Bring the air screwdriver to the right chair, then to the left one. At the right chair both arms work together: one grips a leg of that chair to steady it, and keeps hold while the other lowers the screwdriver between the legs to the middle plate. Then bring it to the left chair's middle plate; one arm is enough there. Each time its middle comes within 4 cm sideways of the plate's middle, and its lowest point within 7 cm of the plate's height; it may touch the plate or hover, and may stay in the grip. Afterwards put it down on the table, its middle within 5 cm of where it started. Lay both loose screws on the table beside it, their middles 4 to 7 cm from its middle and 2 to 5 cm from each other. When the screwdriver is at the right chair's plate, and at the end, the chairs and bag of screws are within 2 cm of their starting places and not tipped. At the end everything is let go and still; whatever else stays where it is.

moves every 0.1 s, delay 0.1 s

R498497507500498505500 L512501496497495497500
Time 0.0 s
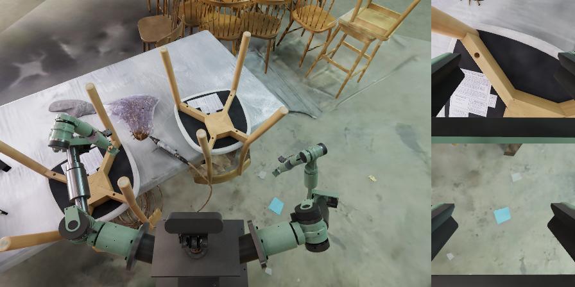C559 R601797392497596527577485561077e634781344 L386729387502596527573517434077e341708376

R497494515501496509500 L526503492494490494500
R493490523502493515500 L541504488489483491500e502483499
R491487529503491520500e515496491 L552505484486477489500e506481501
R487480530506489523500e513498490 L556506484485470492500
R485474528509488525500 L559508485484467495500
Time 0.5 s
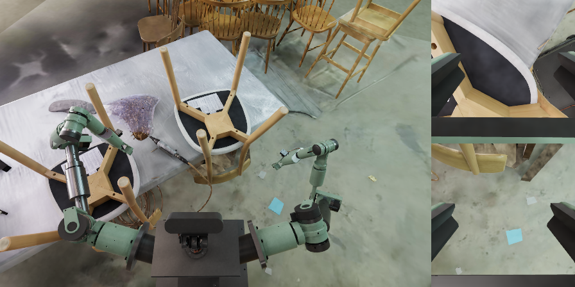C559 R596791404464589528569504572077e636781341 L406731380509599509594495467077e347701378

R481465517513489525500 L550512495489466502500
R480458507515490523500 L541516504493465508500
R481452499518491522500 L534522518499464511500
R482449494520492521500 L529528529504465513500
R484450493520493521500 L528535540508466511500
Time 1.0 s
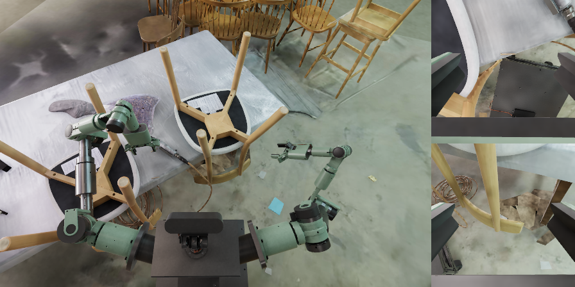C559 R587771408428559537551509585077e633785337 L425739385495600502596504529077e364695383

R487451495520494522500 L529539547511467509500
R490458499517495520500 L526538543510473506500
R492465501515496518500 L525535537508478503500
R493474503512497515500 L521531529507483500500
R493480504510498512500 L518527523506486499500
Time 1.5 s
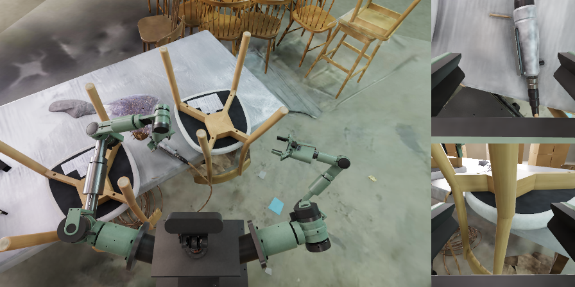C559 R581749406410516541541497591077e620792334 L437757407479597511567506574077e382698386

R494487505507499509500 L513522515504490499500
R494492504505499507500 L508518509503493498500
R497497502503500503500 L505510504501496498500
L504504500
L503502499
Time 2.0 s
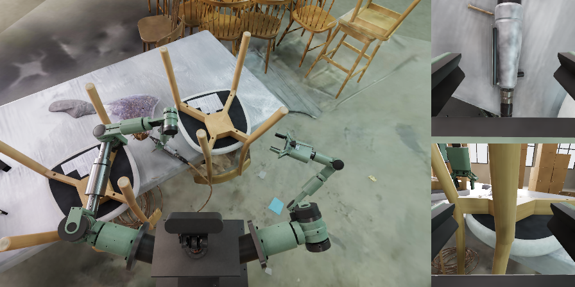C559 R578745408408500540540494592077e612794335 L440765413479597513555501584077e386703387

L503501499
L503501499
L503501499
L502501500
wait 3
R494498503 L500506500
R488497506 L499513500500501500500
R480497510 L498522501
R474497512 L497528502
R472498512 L496529502500501501500
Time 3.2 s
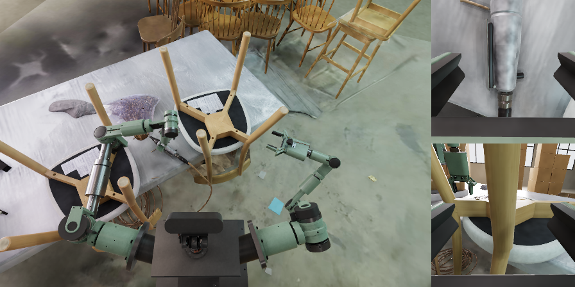C559 R572743411409500540540493591077e609794336 L441772413480597514556500583077e385706387

R472499512 L495528502
R476499510 L495524503
R480499509 L495521503
R486500507501500500484 L497515502500500500483
R489500504501500500484 L498511501500500500483
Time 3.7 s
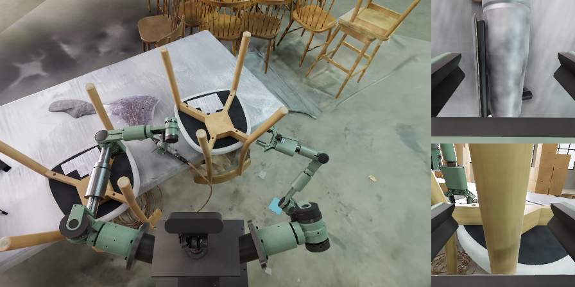C559 R560743416408500540540493591075e601794338 L439784415479597514556500583075e383714387

R495500502500500500460 L499506501500500500460
R499500501500500500460 L499502500500500500460
R500500500500500500460 L500500500500500500460
R500500500500500500461 L500500500500500500463
R500500500500500500461 L500500500500500500463
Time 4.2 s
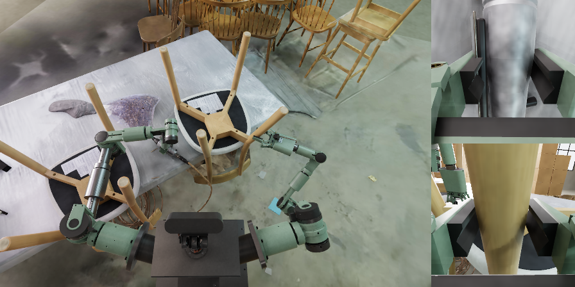C559 R558743417409500540540493591040e599794338 L438786415479597514556500583038e382715387

R499500500500500500461 L500500500500500500463
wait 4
L500490500
L500480500
L507473501501507498490
L514470501503515497490
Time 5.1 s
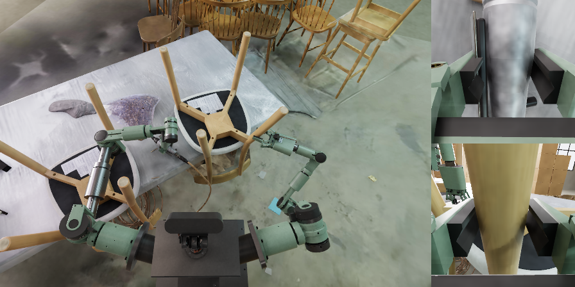C559 R558743417409500540540493591040e599794338 L439782414480597514558500581038e383713387

L528473502505521496490
L541477503507525496490
L544480507509526496490
L543482509509527497490
L538482514510526498490
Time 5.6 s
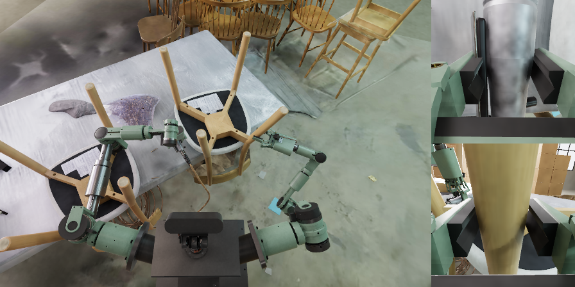C559 R558743417409500540540493591040e599794338 L456770417495595530587489549038e385707387

L534481517511526498490
L529479521512526498490
L525478524512525498490
L524472528512525498490
L525467529511525498490
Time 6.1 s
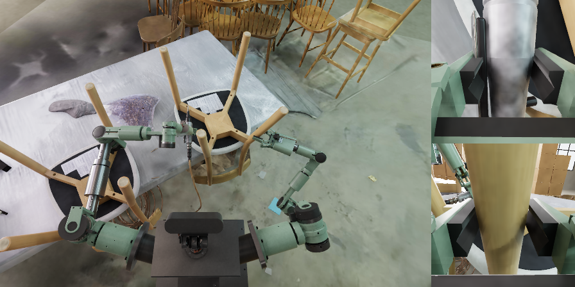C559 R558743417409500540540493591040e599794338 L474758428519586547598482492038e384704387

L531462528509524497490
L536460526507523497490
L543461520505520496490
L548463515504517496490
L547470509502515496490
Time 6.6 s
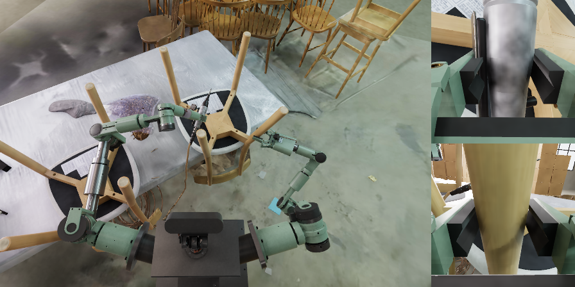C559 R558743417409500540540493591040e599794338 L490741441540580545587482455038e385700387

L543476506501512496490
L538485503500509497490
L533490503500508498490
L524497502500506498490
L517502501500504498490
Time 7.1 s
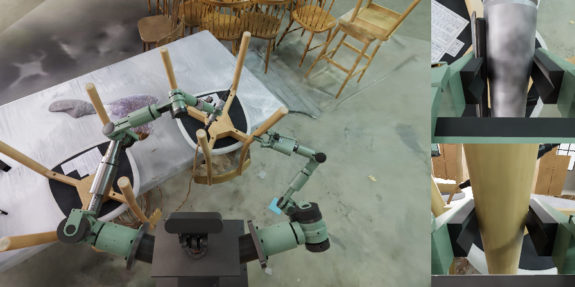C559 R558743417409500540540493591040e599794338 L511733443553577536575478437038e399697386

L508502501
L503500500
hold
hold
hold
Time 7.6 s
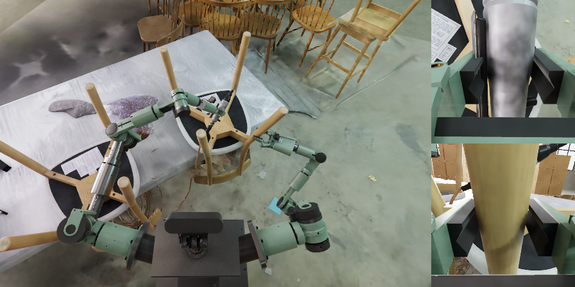C559 R558743417409500540540493591040e599794338 L513734443554577535574478436038e402697386

L500498501
hold
hold
hold
hold
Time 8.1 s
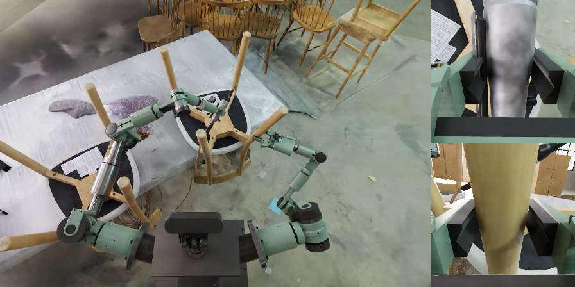C559 R558743417409500540540493591040e599794338 L513734443554577535574478436038e401697386

hold
hold
hold
L490501495497499500490
L478501491494497500490
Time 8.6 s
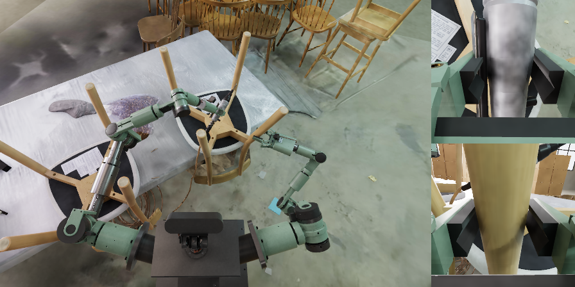C559 R558743417409500540540493591040e599794338 L512734443554577535574477436038e400697386

L462502486490495501490
L452502482487493501490
L442501478485491502490
L437501475483490502490
L435499473481488502490
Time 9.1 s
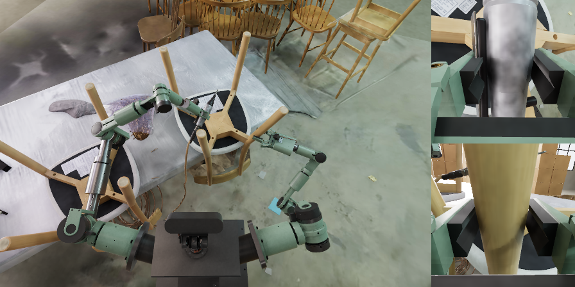C559 R558743417409500540540493591040e599794338 L489734433549584523581466453038e385697386

L436497471481486503490
L439495468480484503490
L440493466479483503490
R500500500500500500536 L444492464479482504490
R500500500500500500536 L447491463479481505490
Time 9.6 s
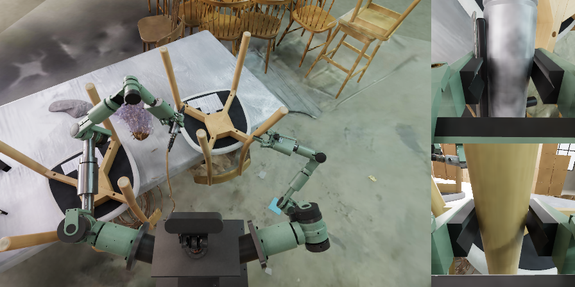C559 R558743417409500540540493591041e599794338 L457732416541591503591460494038e365695383

R500500500500500500534 L450493461480480506490
R500500500500500500517 L451494461481480507490
R506500497 L451497460482480509490
R511500495 L451499459482480510490
R519499492 L449502458483480511490
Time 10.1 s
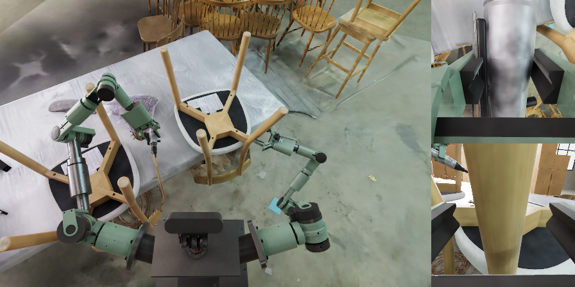C559 R559743417409500541541493591075e600794338 L431729395531594484588478541038e350692378

R524500489 L446505457483480513490
R529500487 L445508458484482514490
R531500486 L444510458485483515490
R529500487 L444512460486483515490
R526501488 L443514460487484516490
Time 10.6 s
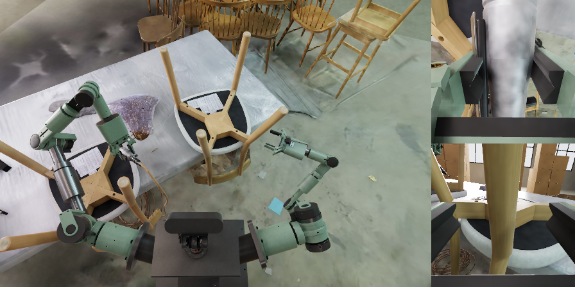C559 R572743411409500541541492591075e609794336 L403732373517592465568515572038e333693368

R521500490 L443516461488485517490
R518500492 L443517462489486517490
R513500495 L448517467490488515490
R509500496 L454516472491490514490
R505500498 L463515478493492512490
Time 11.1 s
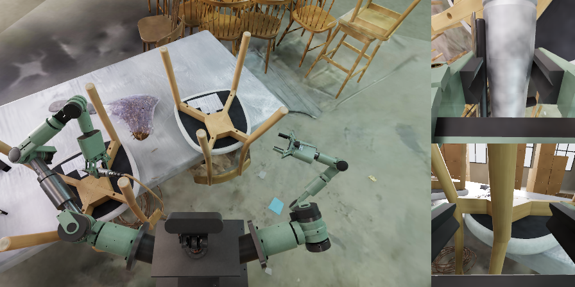C559 R582743406409500541541492591075e615793334 L376741354502586450538546580038e318695355

R502500499 L469514481494494511490
L477511486496495509490
L484509491497497506490
L492505495498499503490
L497501498
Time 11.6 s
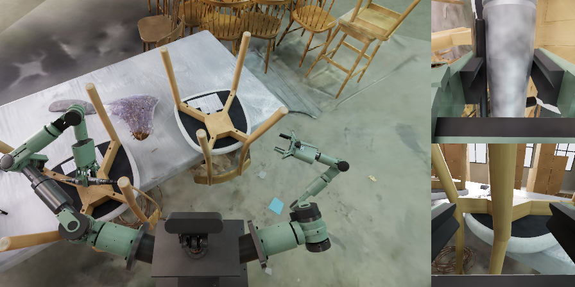C559 R583743406409500541541492591075e616793334 L364746347494582443523556579038e312698349

hold
hold
hold
hold
hold
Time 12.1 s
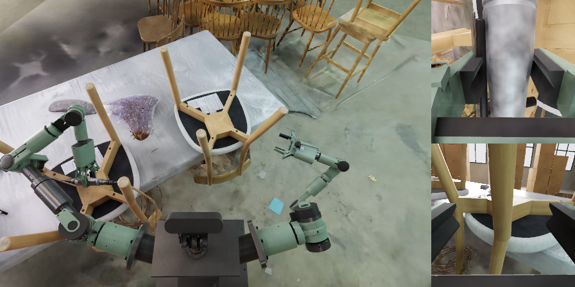C559 R583743406409500541541492591075e616793334 L363747347494582443522557579038e312698349

hold
hold
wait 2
L507499507502501499490
L514497513505503498490
L524494523508506496490
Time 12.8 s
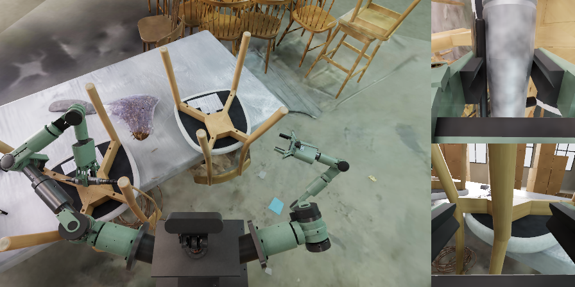C559 R583743406409500541541492591075e616793334 L365746348494583444523555580038e314697351

L532492530511508495490
L541492533512509495490
L546493534512510495490
L551497530511509496490
L553501527510508497490
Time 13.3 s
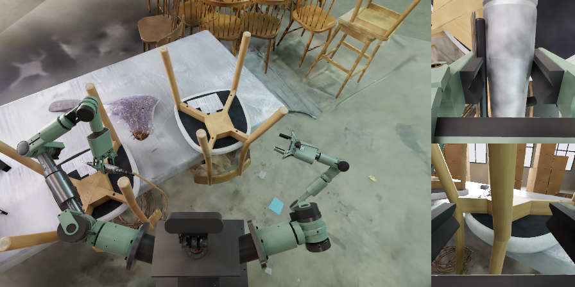C559 R583743406409500541541492591075e616793334 L384743364494592462540537584038e327693363

L554506524509508498490
L554510521507507499490e544491524
L552516521506505501490e546494522
L550520522506504502490
L547524525506504503490
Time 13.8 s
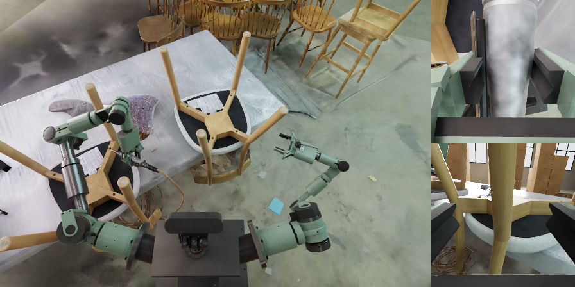C559 R583743406409500541541492591075e616793334 L411748377491597477550525583038e349690377

L544527528507503503490
L538529533508502503490
L534530537508502503490
L529530542510502503490
L524530544511502503490
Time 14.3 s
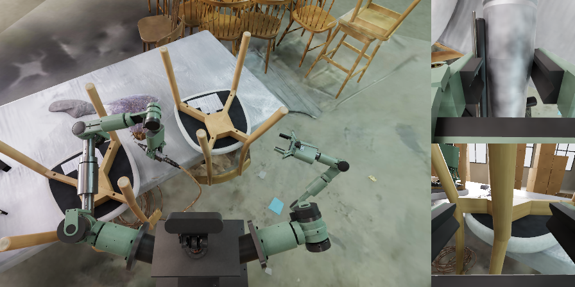C559 R583743406409500541541492591075e616793334 L434765396484598493554515583038e373694385

L518528542510502503490
L514526540510502503490
L509524533510501502490
L506524527510501502490
L503524516506501501490
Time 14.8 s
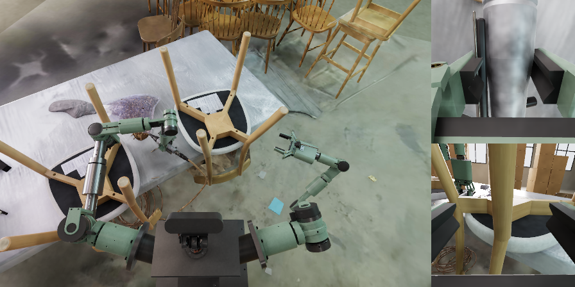C559 R583743406409500541541492591075e616793334 L439777414480598509556503583038e382699386

L501523506
L500518501
L500513501
L500507500
Le501506500
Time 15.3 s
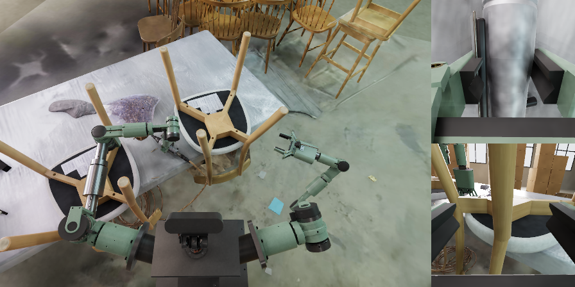C559 R583743406409500541541492591075e616793334 L440786417479597513556501583038e383704387

hold
hold
hold
hold
L501499501501500500523
L500499501501500500523
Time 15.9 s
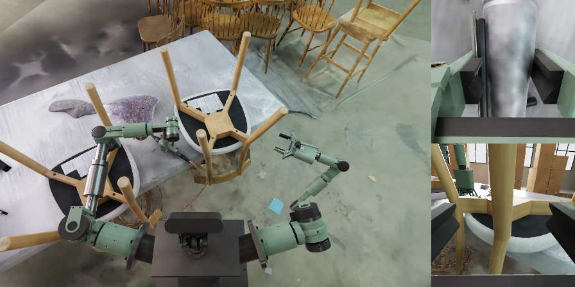C559 R583743406409500541541492591075e616793334 L440786417480597513556500583038e383705387

L502491499500500500522
L504482497500500500509
L503476497498509500500
L501475497496517500500
L494480497494526500468
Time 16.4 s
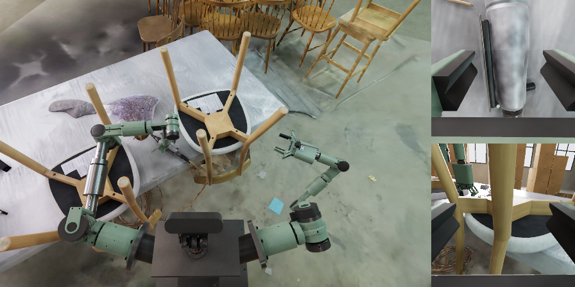C559 R583743406409500541541492591075e616793334 L441779416481597513564502577059e382702387

L485486498492533500468
L481491499492534499476
L480494500493534498495
L480498499494534498506
L481500498494534499500
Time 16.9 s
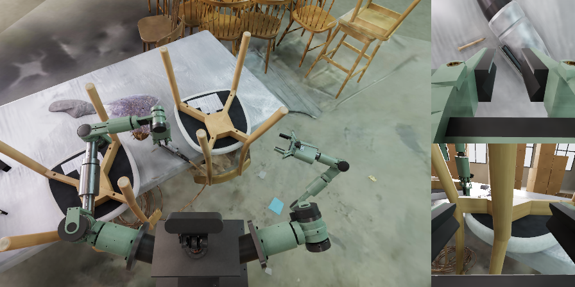C559 R583743406409500541541492591075e616793334 L433773415489599509597509523024e370700385

L483501498494534499500
L484502497495534499500e480512496
L483503497496534499500e479513495
L482503496496534499500
L484503497496530498500
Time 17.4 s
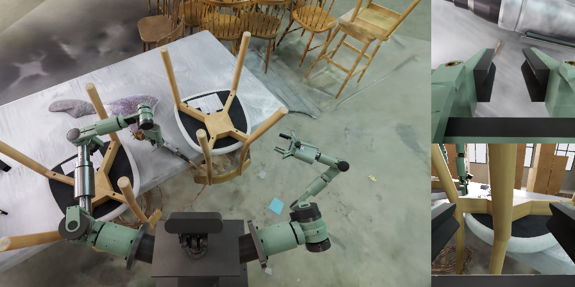C559 R583743406409500541541492591075e616793334 L423774414496600504587505451025e358705382

L486504497497527498500
L488506498498522499500
L491506498498518499500
L495507499499513499500
L497509499500508499500
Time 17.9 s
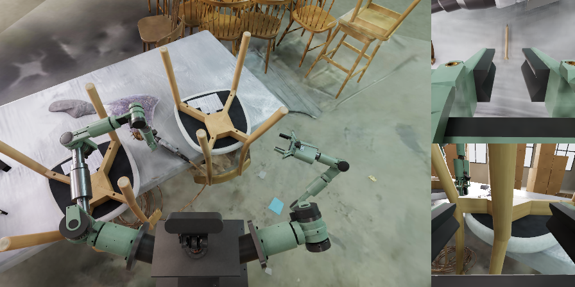C559 R583743406409500541541492591075e616793334 L418777412499600500561500421025e351708380

L498506499500504499500
hold
hold
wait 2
L500505501500499500500
L500510501500498500500
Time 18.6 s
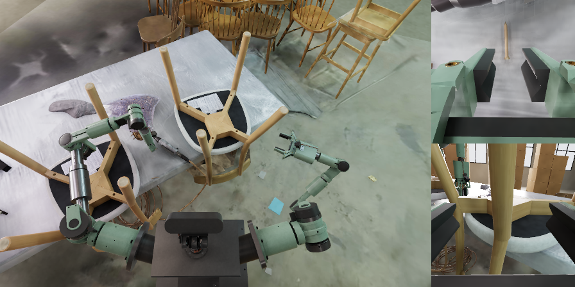C559 R583743406409500541541492591075e616793334 L417778412500600500559500419025e350709379

L500514501500498500500
L499517500500498500500
L499516500
L500513500
L500510500
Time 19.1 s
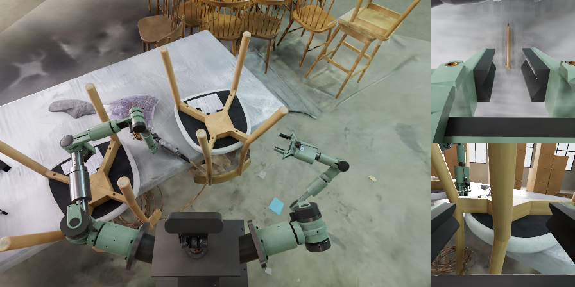C559 R583743406409500541541492591075e616793334 L417785413500600500561500421025e349713379

L500507500
L500504500500500501475
L500501500500500501475
L500500499500500500483
L499501501500499500494
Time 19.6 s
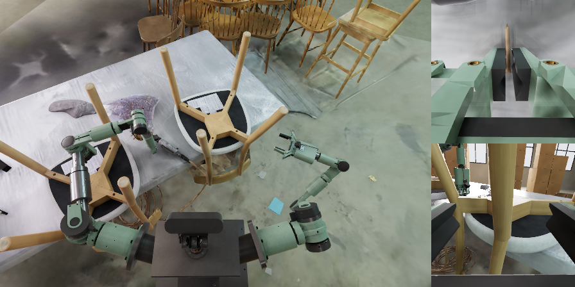C559 R583743406409500541541492591075e616793334 L418787412500600500560500420006e350714379

L499501501500500500494
L499500501500500500494
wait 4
L499493500
L500485500500498500494
L506474497501494499494
L511466493502490499494
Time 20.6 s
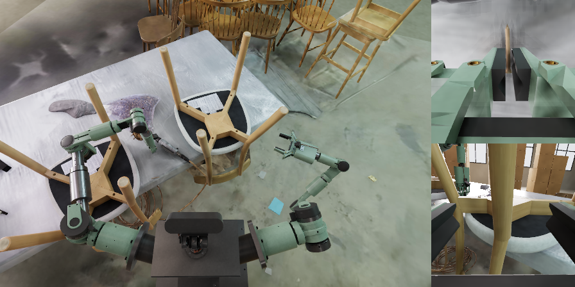C559 R583743406409500541541492591075e616793334 L418782412500600500565500424006e350712379

L513478486501487500494
L513493481499485500494
L513510487499488500494
L513521495500492501494
L510523498500494501494
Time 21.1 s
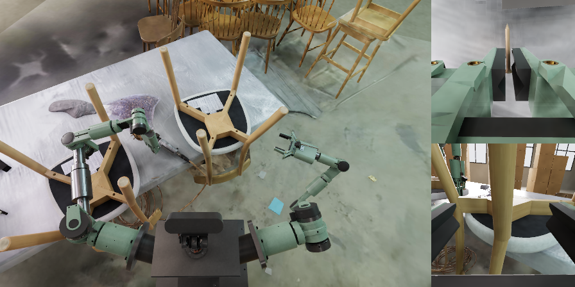C559 R583743406409500541541492591075e616793334 L424779406500600500580500440006e353709380

L506520500499496500494
L503515500
L501511500
L500505500
hold
